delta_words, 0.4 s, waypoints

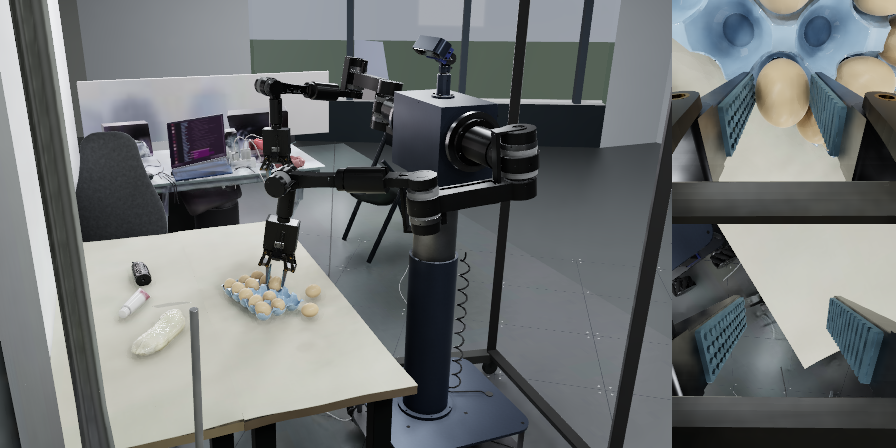R -211 663 2237, 0 100 1, -99 0 17, 56. L -179 806 1722, -15 97 16, -98 -17 11, 38. Camera 867, 0 34 94, 100 0 0

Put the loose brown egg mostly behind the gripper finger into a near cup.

R open 2 L down 2 tipaway 0 close 3
